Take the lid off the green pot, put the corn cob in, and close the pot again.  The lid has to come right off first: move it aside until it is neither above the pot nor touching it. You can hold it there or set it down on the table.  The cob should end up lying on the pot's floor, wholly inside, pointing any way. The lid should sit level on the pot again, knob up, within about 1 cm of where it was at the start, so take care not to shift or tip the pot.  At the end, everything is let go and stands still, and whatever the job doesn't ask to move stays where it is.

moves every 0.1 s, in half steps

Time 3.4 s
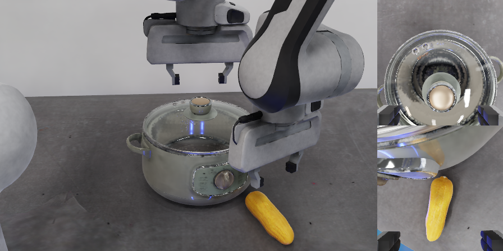C529 R540608390504599484581506559078e579465341 L506576424500600499600500508079e446467339

hold
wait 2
R500518498500500500494 L502512500500500500494
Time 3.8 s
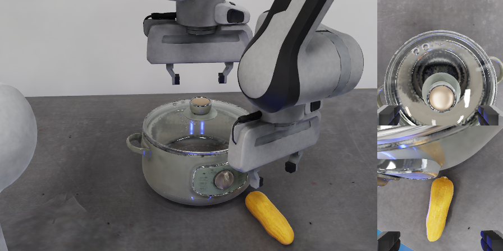C529 R540609390504599484581507558075e578465342 L506576424500600499600500508076e446467340

R502538494500502498494 L502524500500500500494
R503552492 L502534500500500500494
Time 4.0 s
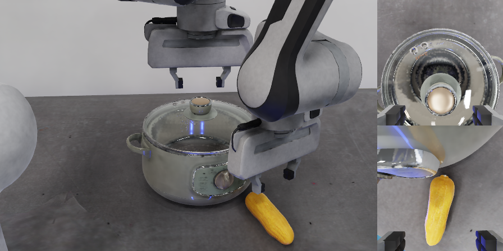C529 R541613389504599483581506558069e575466347 L507579424500600499600500508069e446468341

R502552494502502496500 L500534500
R502546496 L502530500
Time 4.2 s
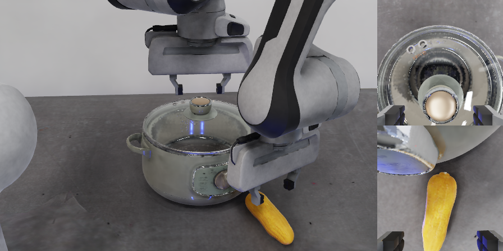C529 R541618388505599484582505557071e571468354 L507582424500600499600500508068e447468344

R502542496 L502526500
R502530498502500498500 L502520500
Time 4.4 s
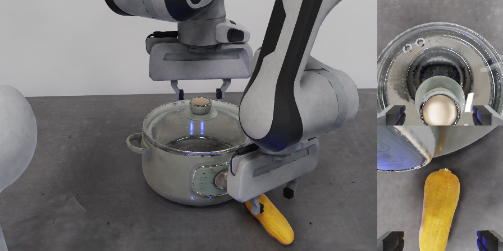C529 R541622387506599484582504557071e568470359 L507585424500600499600500508068e447469346

R502522500 L500516500
R502518498 L500514500
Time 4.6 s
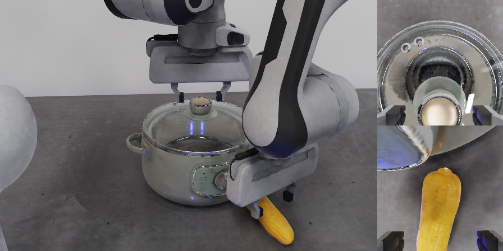C529 R541624387507599485582503557071e567471362 L507586424500600499600500508068e447469347

R502520498 L500514500
R500518500 L500512500
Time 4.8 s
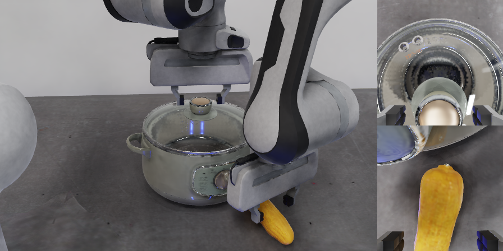C529 R541626387507599485582503557071e565472365 L507587424500600499600500508068e447469348

R500514500 L500510500
R502512500 L500508500
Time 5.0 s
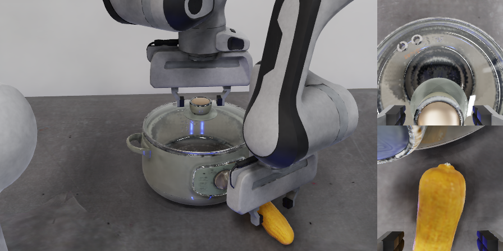C529 R541627387507599485582503557071e564473366 L507588424500600499600500508068e447469348

R502510500 L500510500500500500494
R500510500 L498510500500500500494
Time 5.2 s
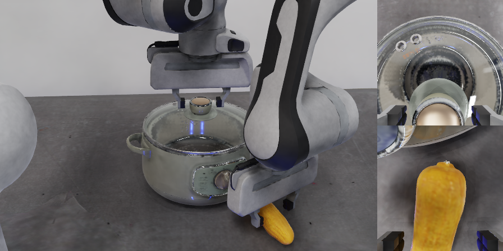C529 R541628386507599485582503557071e563474368 L507589424500600499600500508061e447470349

R500506500500500500494 L498508500502500500489
R500504500500500500494 L498502500502500500489
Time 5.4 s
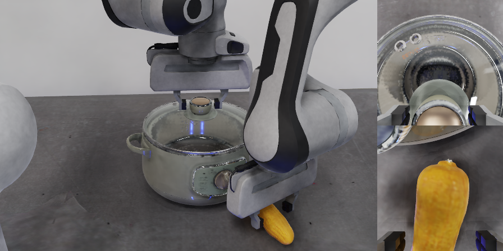C529 R541629386507599485582503557064e563474368 L507590425500600500600500508052e448470349

R502500502500500500489 L500500498500500500489
R502500502500500500489 L500500498500500500489
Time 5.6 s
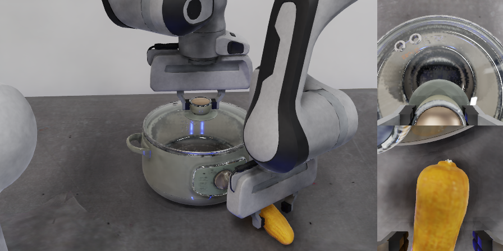C529 R541629386507599485582503557053e563474368 L507590424500600500600500508046e448470349

R502500502500500500489 L500498500500500500489
R502500502500500500489 L500498500500500500489
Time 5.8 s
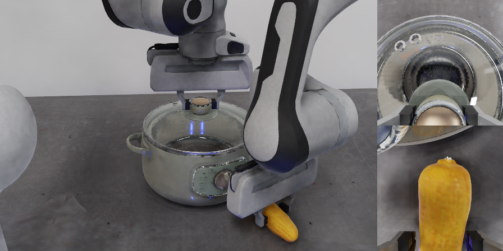C529 R541629386507599485582503557045e563474368 L507590424500600500600500508046e448470349

R500500502500500500489 L500498500500500500494
R500500500500500500489 L500498500500500500494
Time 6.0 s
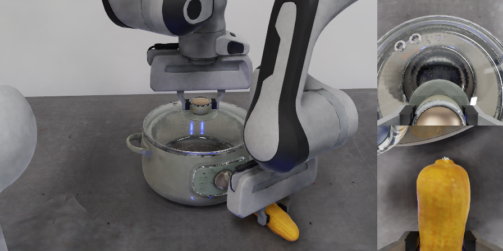C529 R541629387506599485582503557037e563474368 L507590424500600500600500508046e448470349

R500500500500500500489 L500500500500500500494
R500500500500500500494 L500500500500500500504
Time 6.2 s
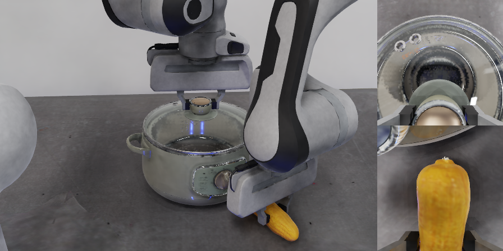C529 R541629387506599485582503557035e563474368 L507590424500600500600500508046e448470349

R500500500500500500489 L500498500
R500500500500500500494
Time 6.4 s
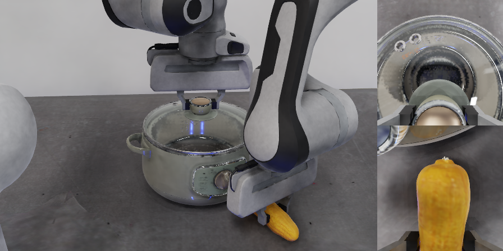C529 R541629387506599485582503557035e563474368 L507590424500600500600500508046e448470349

R514478497500500500494 L498472500
R526456496500500500494 L494444500
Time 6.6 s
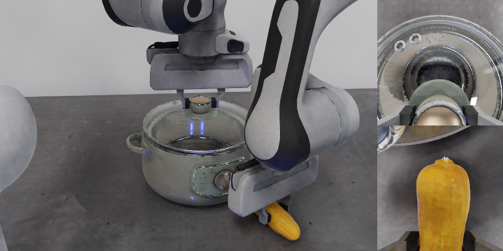C529 R543627386507599485582503557035e565473365 L507587424500600500600500508046e447469347

R526432496502500500504 L472436498
R512428495 L452450496
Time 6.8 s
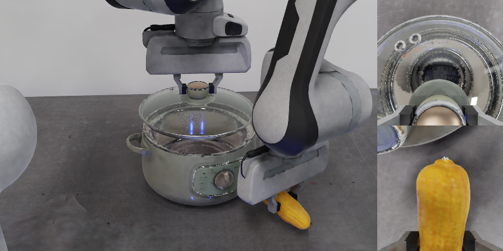C529 R545620386507599486582503557035e571468355 L504580424499600500600501508046e446468341

R500430496 L432482495
R500430498 L428492496
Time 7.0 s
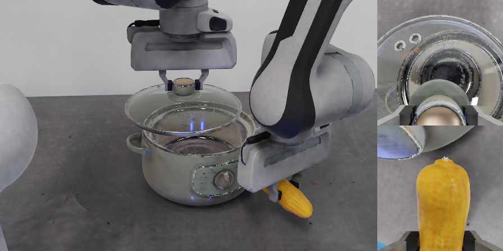C529 R545613386507599485582503557035e576466343 L497579424499600500600501508046e445467336

R502430500 L428496494
R500430496 L428496496
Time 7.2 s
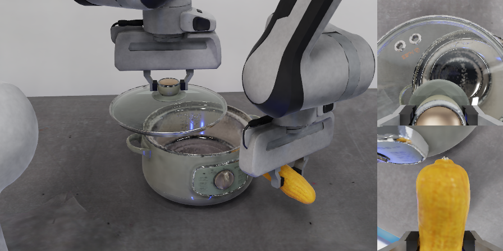C529 R545606387507599485582503557035e577466328 L489579423499600499600501508046e443466332

R496430498504498504500e504530346 L428498496
R494430502504498504500 L430498494
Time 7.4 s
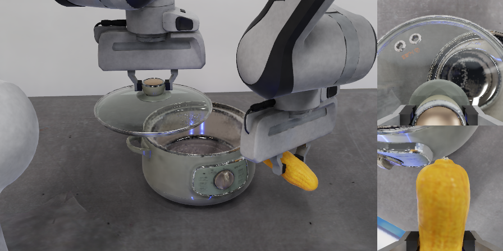C529 R545599387506599487582502557035e578469313 L482578422499600499600501508046e442466329

R485438515504500504500 L430498494
R474444522504500502500 L428498496
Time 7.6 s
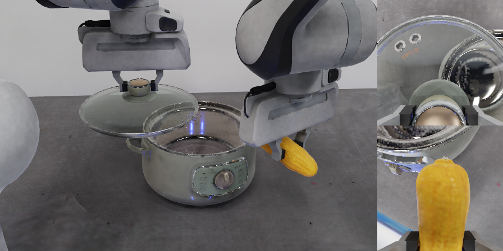C529 R543593388505599489582502557035e579472306 L475578422499600499600501508046e441466326

R461458535506500502500 L428498496
R457470541506500502500 L428500496
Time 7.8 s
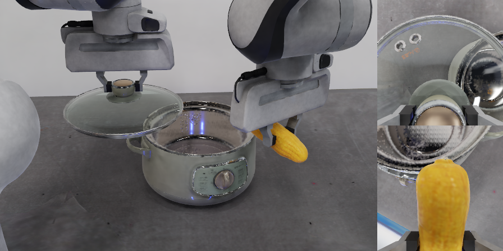C529 R539588392504600491582502557035e579472307 L467578421500600499600500508046e440466324

R452488546506500502500 L430498496
R452498550504500502500 L428498496
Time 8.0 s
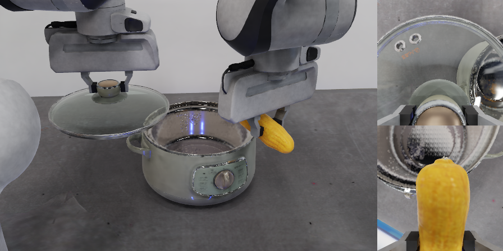C529 R535587397503600493582501557035e576470312 L460579420500600499600500508046e439466321

R450502550504500502500 L428498496
R450500550506500502500 L426498496
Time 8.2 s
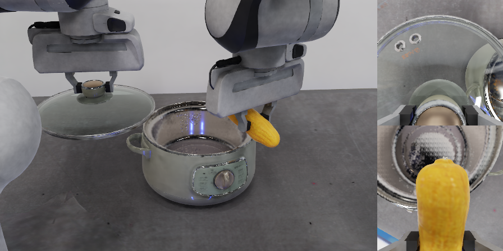C529 R530587402502600495582501557035e574468319 L453579420500600499600500508046e439466320

R448500548506500502500 L426498496
R448500548506500502500 L426498496
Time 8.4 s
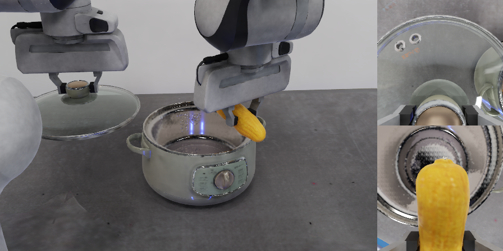C529 R525587407501600497582501557035e572467326 L446578419500600500600500508046e438466318

R450500550506500502500 L428498496
R450500550506500502500 L428498496
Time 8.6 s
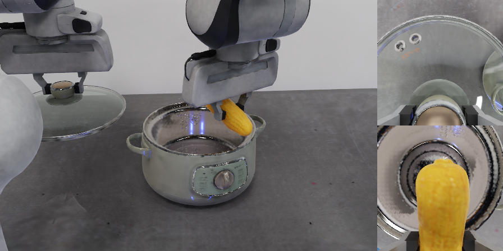C529 R520587412500600499582500557035e571467333 L438579419500600500600500508046e437466317

R454502543 L432498497
R459502537 L442498497
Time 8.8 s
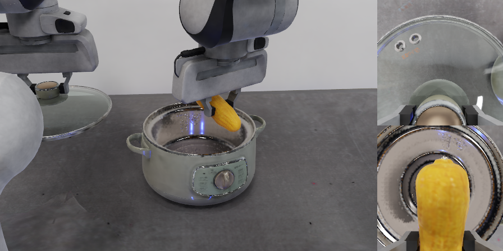C529 R515587417500600500582500557035e571466340 L432579418500600500600500508046e437466317

R468500530 L454498498
R481500517 L474498500
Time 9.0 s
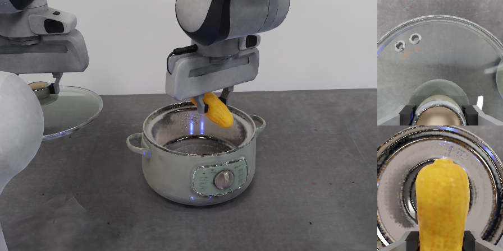C529 R513587420500600500582500557035e571467344 L428579418500600500600500508046e437466317

R485500511 L478498500
R485500511 L478498500
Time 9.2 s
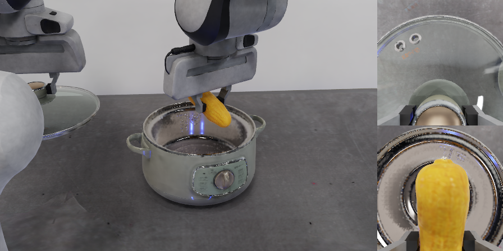C529 R511587420500600500582500557035e571467347 L427579418500600500600500508046e436466317

R481498515 L474498500
R485500513 L478498500
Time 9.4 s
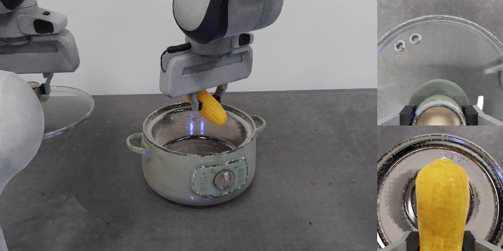C529 R510587422500600500582500557035e571467349 L424579418500600500600500508046e436466317

R487500509 L484498501
R485500507 L482498501
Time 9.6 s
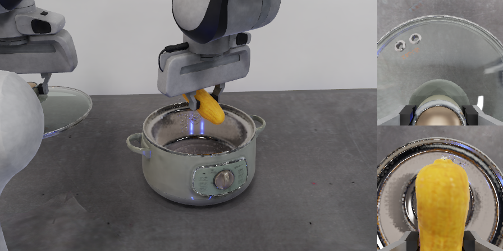C529 R509587423500600500582500557035e572467351 L423579417500600500600500508046e436466317

R487500507 L480498500
R489500509 L482498501
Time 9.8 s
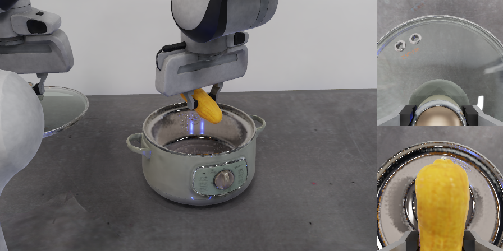C529 R508587424500600500582500557035e572467353 L421578417500600500600500508046e436466317

R492500505 L488498501
R494498502 L492498501
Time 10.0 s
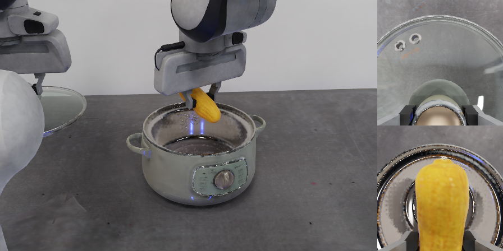C529 R507587425500600500582500557035e572468354 L420578417500600500600500508046e436466317

R498498498 L496498504
L496498504
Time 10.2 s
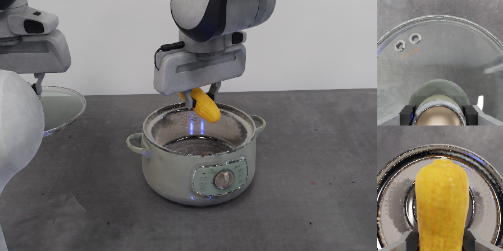C529 R507587425500600500582500557035e572468354 L420578417500600500600500508046e436466317

hold
hold
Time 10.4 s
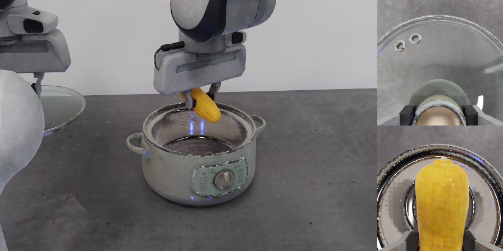C529 R507587425500600500582500557035e572468354 L420578417500600500600500508046e436466317

hold
hold
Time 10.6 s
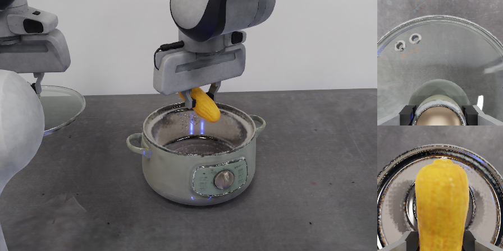C529 R507587425500600500582500557035e572468354 L420578417500600500600500508046e436466317

hold
hold
R500524498
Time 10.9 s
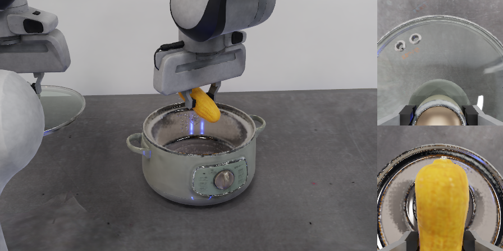C529 R507588424500600500582500557035e572468355 L420578418500600500600500508046e436466317

R500550496
R498570496
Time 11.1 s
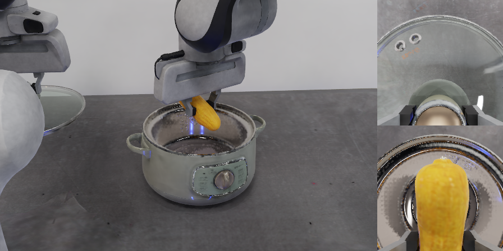C529 R507593423500600499582500557035e573469360 L420578418500600500600500508046e436466317

R498570500
R498558502
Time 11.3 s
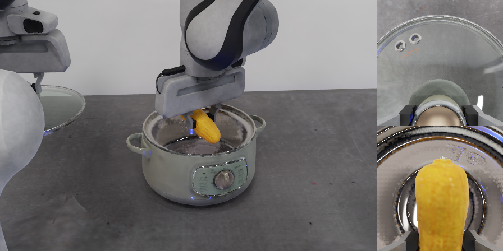C529 R507600423500600499582501557035e574471367 L420578418500600500600500508046e436466317

R496550500
R496540502
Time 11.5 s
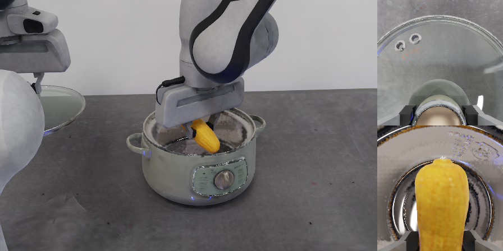C529 R507605423500600499582501557035e574473372 L420578418500600500600500508046e436466317

R498532504
R498526504
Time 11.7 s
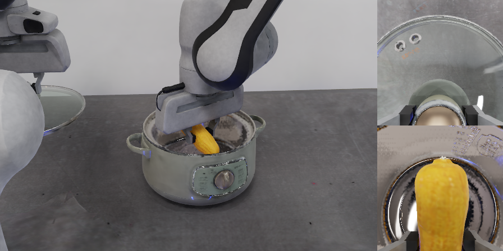C529 R507608423500600499582500557035e573475375 L420578418500600500600500508046e436466317

R498522502
R496520502
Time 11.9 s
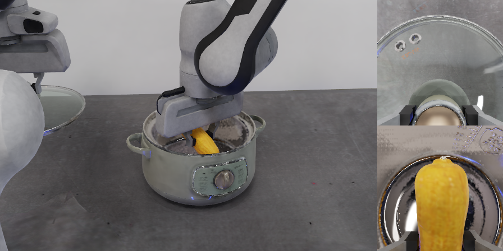C529 R507610423500600499582500557035e573476377 L420578418500600500600500508046e436466317

R498518502
R498518502
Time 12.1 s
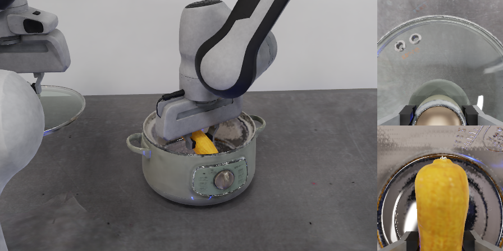C529 R507611423500600499582500557035e573477378 L420578418500600500600500508046e436466317

R498518502
R496512502
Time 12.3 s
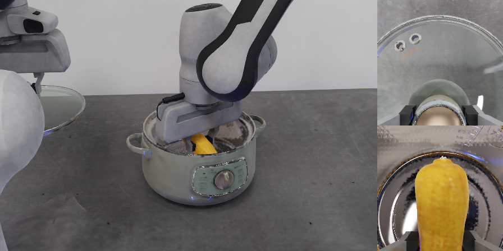C529 R507613423500600499582500557035e572477379 L420578418500600500600500508046e436466317

R498508502502500500525
R500506502502500500525
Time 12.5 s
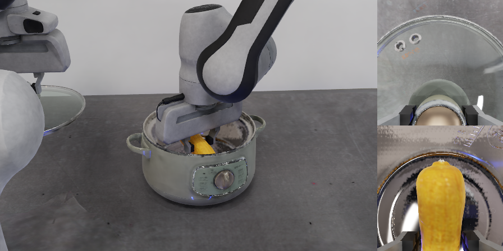C529 R507613423500600500582500557051e572478380 L420578418500600500600500508046e436466317

R500506500500500500518
R498504500
